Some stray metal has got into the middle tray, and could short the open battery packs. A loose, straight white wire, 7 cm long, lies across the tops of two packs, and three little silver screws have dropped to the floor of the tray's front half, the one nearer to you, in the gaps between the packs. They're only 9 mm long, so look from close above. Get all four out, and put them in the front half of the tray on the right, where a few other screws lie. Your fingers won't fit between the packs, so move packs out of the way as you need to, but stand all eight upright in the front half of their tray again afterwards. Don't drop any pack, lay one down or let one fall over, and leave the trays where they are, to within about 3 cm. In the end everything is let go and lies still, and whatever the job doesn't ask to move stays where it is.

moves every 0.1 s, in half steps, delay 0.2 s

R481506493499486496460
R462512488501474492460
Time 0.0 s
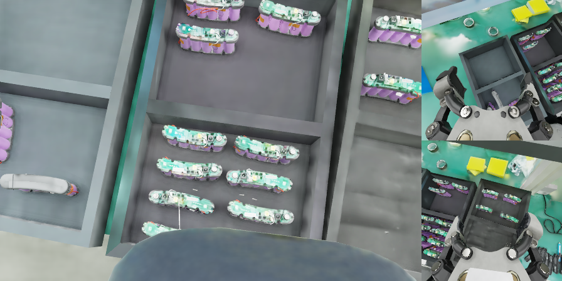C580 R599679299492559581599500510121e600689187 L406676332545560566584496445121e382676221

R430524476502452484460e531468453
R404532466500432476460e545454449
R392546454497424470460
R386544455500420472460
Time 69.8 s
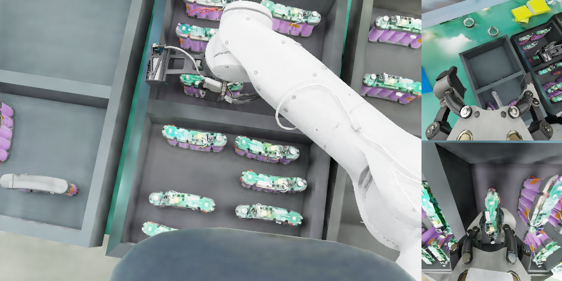C580 R496744317476597502514501599029e557660257 L406676332545560566584496445121e382676221

R497492505
R495494505
R495494505
R494494503
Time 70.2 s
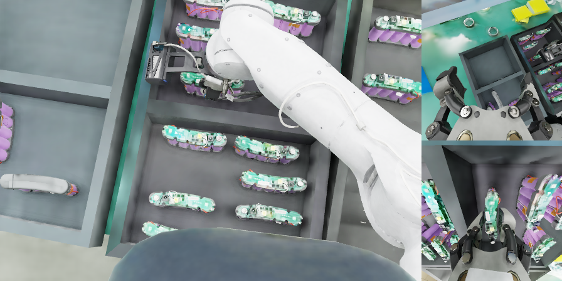C580 R496742317476597503514501599029e558659257 L406676332545560566584496445121e382676221

R496494503
R496496501
hold
hold
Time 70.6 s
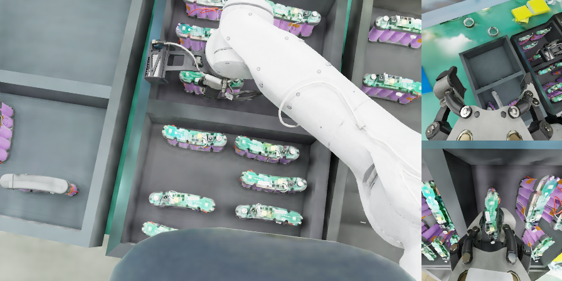C580 R495742318475597503514501599029e558658257 L406676332545560566584496445121e382676221

hold
R500478500
R500456500
R500418498
R500390490
R489388457
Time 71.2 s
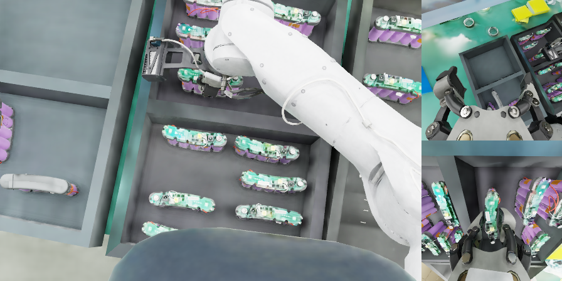C580 R495736317475597502514501599029e561656258 L406676332545560566584496445121e382676221

R483400428
R475440391
R473472379
R474516372
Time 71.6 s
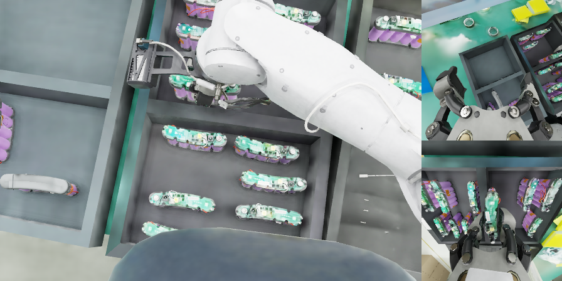C580 R492716306475597503515501599029e570650258 L406676332545560566584496445121e382676221

R475544378498498500490
R482574410e507522493
R488588437e497524494
R501600467
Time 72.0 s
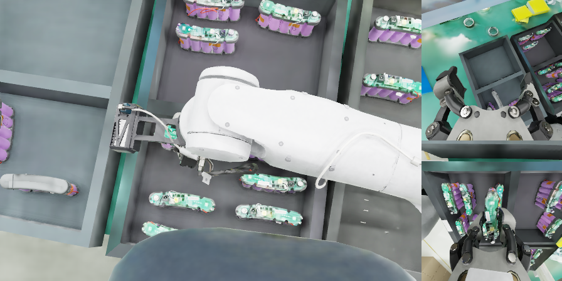C580 R486718283474597503515501599029e575653256 L406676332545560566584496445121e382676221

R499602478
R500590490
R501574492
R501548494
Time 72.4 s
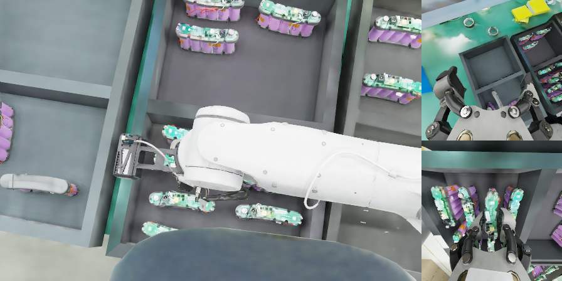C580 R485737277474597503515500599029e574658255 L406676332545560566584496445121e382676221

R503532493
R500514498
R500508498
R499506496
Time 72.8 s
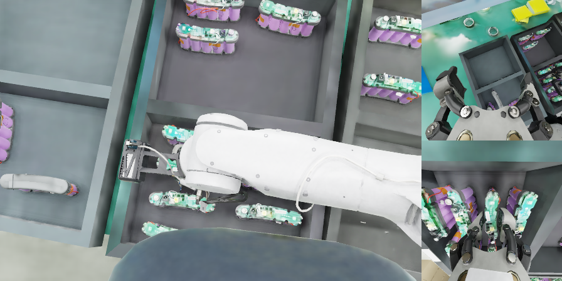C580 R485745277474597503515501599029e572662253 L406676332545560566584496445121e382676221

R499504496
R499504496
R499506496
R499506496
R499504496
R499504496500500500514
R499506496500500500510
R501506496500500500508
R504504497
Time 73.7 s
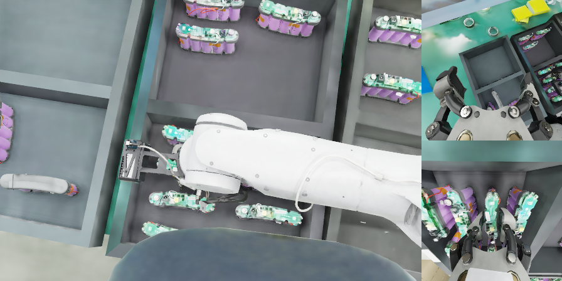C580 R485745277474597503515501599034e572662253 L406676332545560566584496445121e382676221

hold
hold
R502482500
R502460500
R505418503
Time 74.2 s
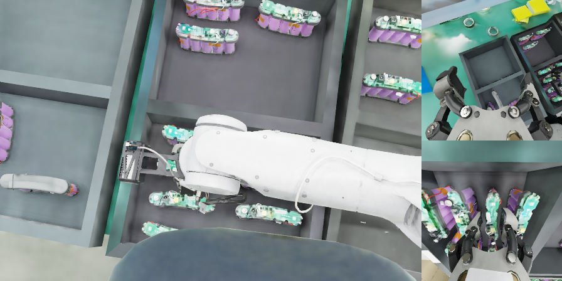C580 R485745276475597503515501599039e572662253 L406676332545560566584496445121e382676221

R510388502
R545390501502500502534
R576406496502500502534
R614440491502502500522
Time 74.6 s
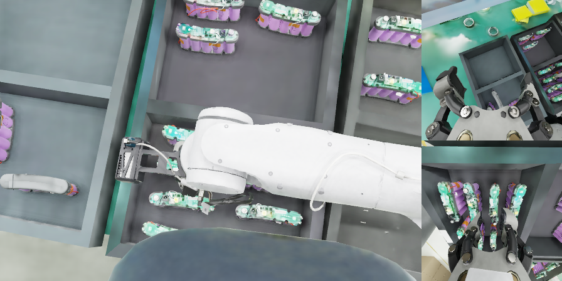C580 R487729275475597502515502599044e578656254 L406676332545560566584496445121e382676221

R627462486502502500505
R639476483
R637478483
R637478483
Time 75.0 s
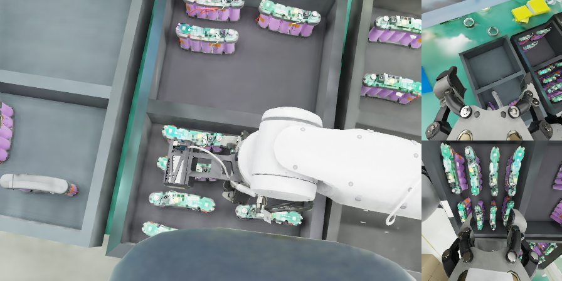C580 R509719271475597502514501599072e597649245 L406676332545560566584496445121e382676221

R637476483
R631478484
R625478487
R595482489
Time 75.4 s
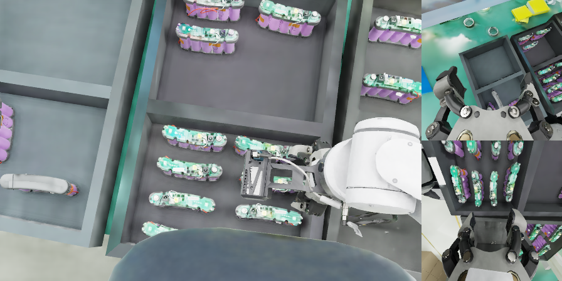C580 R536715267475597502513502599072e616643226 L406676332545560566584496445121e382676221

R568486494
R530492497
R509496503
R498496502
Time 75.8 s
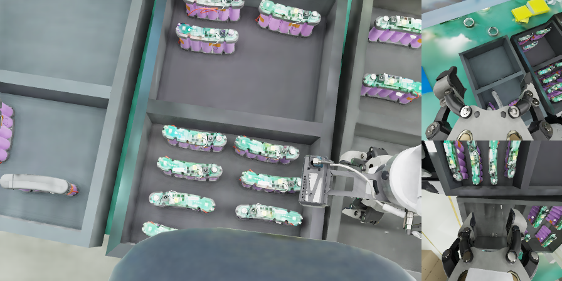C580 R553712265475597502515502599072e624640210 L406676332545560566584496445121e382676221

R500496502
R500496502
R498496502
hold
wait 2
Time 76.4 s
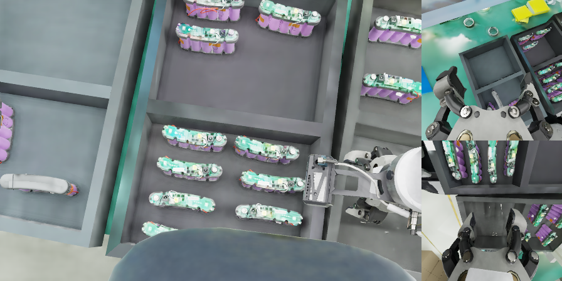C580 R553712265475597503515501599072e624640209 L406676332545560566584496445121e382676221

hold
hold
hold
hold
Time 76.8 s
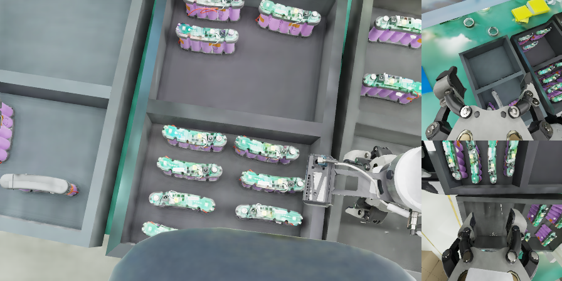C580 R553712265475597503515501599072e624640209 L406676332545560566584496445121e382676221

hold
hold
hold
hold
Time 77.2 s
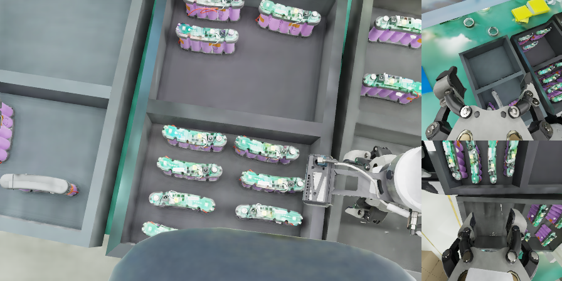C580 R553712265475597503515501599072e624640209 L406676332545560566584496445121e382676221

hold
hold
hold
hold
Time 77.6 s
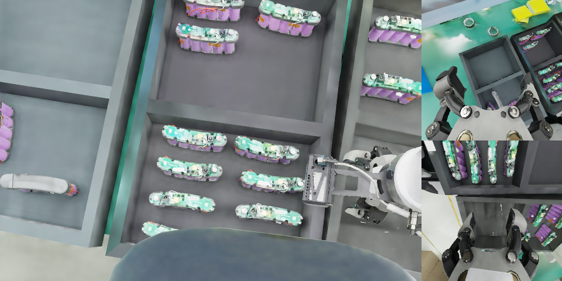C580 R553712265475597503515501599072e624640209 L406676332545560566584496445121e382676221

done
